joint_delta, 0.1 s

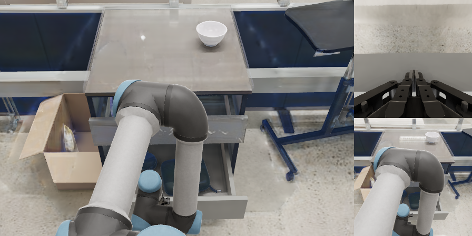R joints -192 -2 110 -213 -87 170, 491 46 -394, 27 -1 -96, 2 100 0, 1. Camera -283 -12 829, 72 -3 -69, -4 -100 0

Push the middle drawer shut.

R512497421537503513499
